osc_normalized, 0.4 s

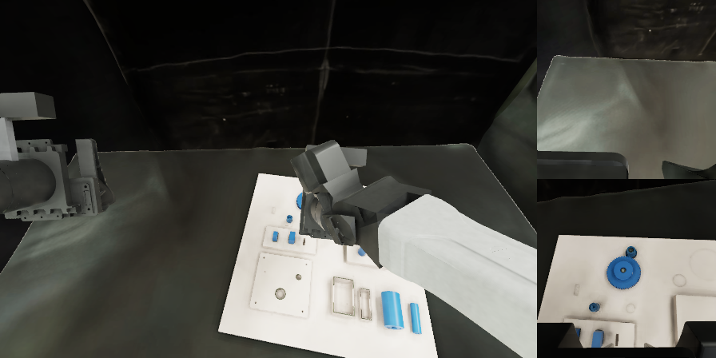R 323 -137 91, 61 -8 -79, -17 -99 -3, 33. L 334 249 215, 73 1 -69, -1 -100 -2, 74. Camera 86 -31 546, 63 -3 -78, -7 -100 -2

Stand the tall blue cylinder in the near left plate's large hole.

[-0.094, -0.272, -0.008, 0.025, 0.157, 0.145, 0.21, 0.000, 0.000, 0.000, 0.000, 0.000, 0.000, -1.00]
